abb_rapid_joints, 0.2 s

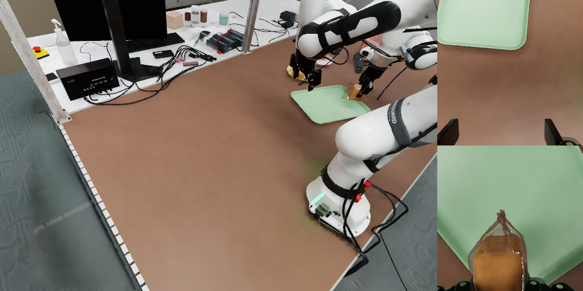R joints -47 -43 109 -123 43 125 -1, 234 -55 120, 6 -11 -99, 61 -78 13, 42. L joints -16 -28 -3 -155 -24 127 100, 338 351 253, -7 -30 -95, -97 25 0, 89. Camera -44 1165 767, 47 -48 -75, -63 -77 10
T_ROB_R: MoveAbsJ [-47.2,-42.6,108.9,-123.2,42.9,125.3,-0.6], vmax, fine, tool0;
T_ROB_R: g_MoveTo 41.8;
T_ROB_L: MoveAbsJ [-16.5,-27.7,-3.0,-154.6,-23.5,126.6,99.9], vmax, fine, tool0;
T_ROB_L: g_MoveTo 88.8;

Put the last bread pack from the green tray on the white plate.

T_ROB_R: MoveAbsJ [-47.7,-43.1,109.1,-122.9,42.7,125.3,-0.6], vmax, fine, tool0;
T_ROB_R: g_MoveTo 42.2;
